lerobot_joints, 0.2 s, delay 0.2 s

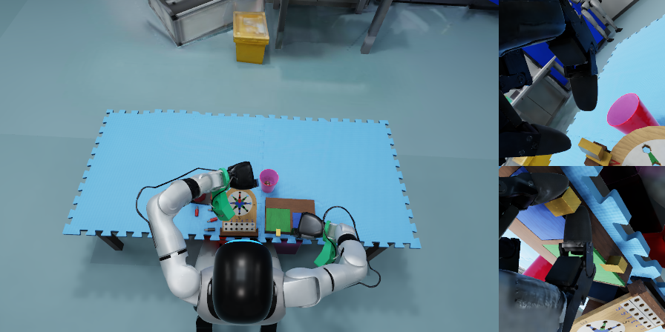R joints -27 -64 60 32 -80 -41 -61, 237 -218 26, 25 0 -97, 3 100 1, 15, tips 7 76 124, 4 100 117, -42 46 51. L joints -104 41 -119 12 9 -12 26, 356 13 198, 40 6 -92, 0 100 7, 27, tips -5 -71 128, -6 -105 123, -46 -48 60. Camera -132 -2 1105, 52 -1 -85, 1 -100 2
{"right_j1.pos": -27.0, "right_j2.pos": -63.6, "right_j3.pos": 59.9, "right_j4.pos": 31.7, "right_j5.pos": -79.6, "right_j6.pos": -40.9, "right_j7.pos": -61.5, "right_grip.pos": 15, "right_thumb_x.pos": 7.4, "right_thumb_y.pos": 75.6, "right_thumb_z.pos": 123.7, "right_index_x.pos": 4.0, "right_index_y.pos": 99.9, "right_index_z.pos": 117.3, "right_middle_x.pos": -42.2, "right_middle_y.pos": 46.0, "right_middle_z.pos": 50.9, "left_j1.pos": -103.5, "left_j2.pos": 41.2, "left_j3.pos": -119.1, "left_j4.pos": 12.3, "left_j5.pos": 9.3, "left_j6.pos": -12.2, "left_j7.pos": 25.8, "left_grip.pos": 28, "left_thumb_x.pos": -5.1, "left_thumb_y.pos": -71.0, "left_thumb_z.pos": 128.1, "left_index_x.pos": -6.2, "left_index_y.pos": -105.0, "left_index_z.pos": 123.2, "left_middle_x.pos": -46.2, "left_middle_y.pos": -48.0, "left_middle_z.pos": 60.0}

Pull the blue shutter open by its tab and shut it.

{"right_j1.pos": -27.1, "right_j2.pos": -63.4, "right_j3.pos": 59.6, "right_j4.pos": 31.6, "right_j5.pos": -80.1, "right_j6.pos": -40.5, "right_j7.pos": -61.2, "right_grip.pos": 41, "right_thumb_x.pos": 5.8, "right_thumb_y.pos": 67.5, "right_thumb_z.pos": 126.0, "right_index_x.pos": 3.0, "right_index_y.pos": 103.8, "right_index_z.pos": 118.6, "right_middle_x.pos": -42.2, "right_middle_y.pos": 46.0, "right_middle_z.pos": 50.9, "left_j1.pos": -103.5, "left_j2.pos": 41.2, "left_j3.pos": -119.1, "left_j4.pos": 12.3, "left_j5.pos": 9.3, "left_j6.pos": -12.2, "left_j7.pos": 25.8, "left_grip.pos": 34, "left_thumb_x.pos": -5.1, "left_thumb_y.pos": -71.3, "left_thumb_z.pos": 128.0, "left_index_x.pos": -5.9, "left_index_y.pos": -104.1, "left_index_z.pos": 123.0, "left_middle_x.pos": -46.2, "left_middle_y.pos": -48.0, "left_middle_z.pos": 60.0}
